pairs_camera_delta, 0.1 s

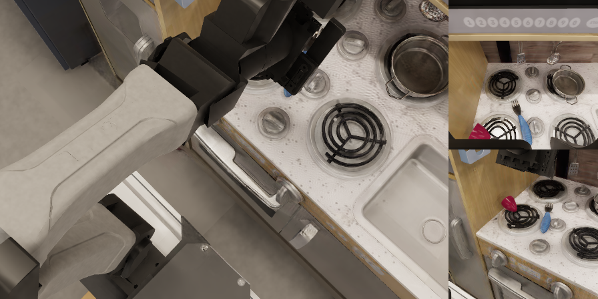R 84 -136 696, 57 -42 71, 71 68 -17, 68. Camera 824, 0 -25 -97

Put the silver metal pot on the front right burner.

position x=-15 y=+21 z=+47 rotation rx=-2.6 ry=-1.8 rz=+2.1 grip=+1
